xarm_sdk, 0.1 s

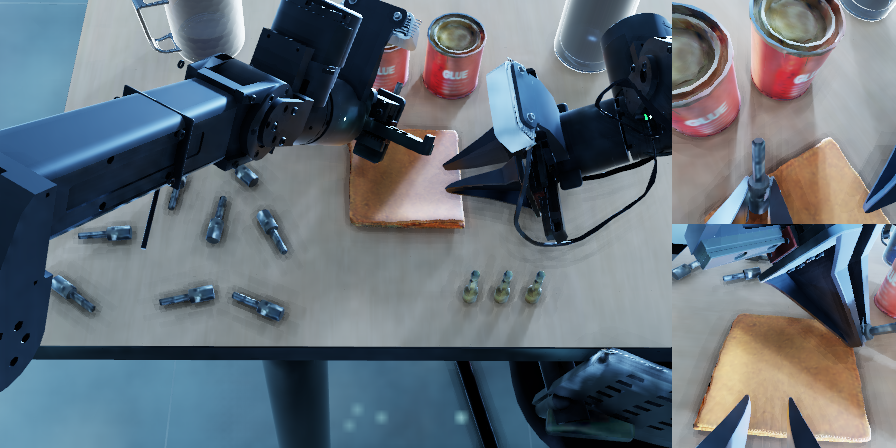R 460 -106 22, -5 90 -42, 100 5 0, 21. L 515 -35 30, 52 -47 -71, -55 -82 14, 12. Camera -6 -11 698, 52 2 -86, 3 -100 0
right.set_servo_cartesian([460.1, -105.6, 21.7, 179.4, -65.0, 93.6])
right.set_gripper_position(212)
left.set_servo_cartesian([515.1, -34.7, 29.6, 168.5, -43.4, -25.6])
left.set_gripper_position(116)

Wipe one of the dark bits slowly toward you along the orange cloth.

right.set_servo_cartesian([460.1, -106.5, 8.8, 180.7, -64.9, 92.4])
right.set_gripper_position(201)
left.set_servo_cartesian([514.3, -32.5, 18.1, 168.5, -43.4, -25.5])
left.set_gripper_position(0)
